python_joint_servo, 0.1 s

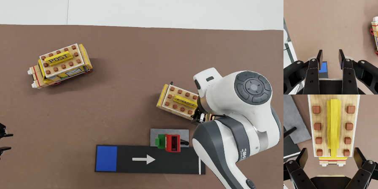R joints -42 -1 62 -116 1 116 -49, 514 -212 196, -1 0 -100, 94 -35 -1, 87. L joints 4 -32 -5 -132 -3 102 -83, 393 410 292, 1 0 -100, 100 -8 1, 36. Camera 450 10 878, 15 -2 -99, 0 -100 2
right.servo_j([-0.733, -0.012, 1.076, -2.021, 0.014, 2.018, -0.850])
right.gripper.move(0.087)
left.servo_j([0.065, -0.555, -0.095, -2.310, -0.057, 1.785, -1.442])
left.gripper.move(0.036)

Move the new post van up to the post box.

right.servo_j([-0.723, 0.054, 1.086, -2.040, -0.054, 2.081, -0.800])
right.gripper.move(0.088)
